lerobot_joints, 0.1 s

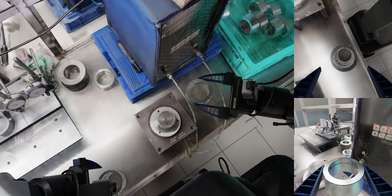R joints 58 -72 -21 -125 -6 -42 -45, 283 -266 201, 70 70 -11, 71 -71 2, 76. L joints -64 84 -46 -133 -67 -75 -40, 225 126 167, -17 -39 -91, -92 40 0, 93. Camera 182 -7 923, 23 -15 -96, -55 -83 0
{"right_j1.pos": 58.2, "right_j2.pos": -72.1, "right_j3.pos": -21.5, "right_j4.pos": -124.5, "right_j5.pos": -6.4, "right_j6.pos": -41.9, "right_j7.pos": -44.7, "right_grip.pos": 74, "left_j1.pos": -64.3, "left_j2.pos": 84.2, "left_j3.pos": -45.6, "left_j4.pos": -132.8, "left_j5.pos": -66.5, "left_j6.pos": -74.5, "left_j7.pos": -40.4, "left_grip.pos": 91}

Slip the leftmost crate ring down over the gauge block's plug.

{"right_j1.pos": 49.6, "right_j2.pos": -70.2, "right_j3.pos": -8.0, "right_j4.pos": -131.0, "right_j5.pos": -10.2, "right_j6.pos": -34.4, "right_j7.pos": -55.4, "right_grip.pos": 53, "left_j1.pos": -64.3, "left_j2.pos": 84.2, "left_j3.pos": -45.6, "left_j4.pos": -132.8, "left_j5.pos": -66.5, "left_j6.pos": -74.5, "left_j7.pos": -40.4, "left_grip.pos": 92}
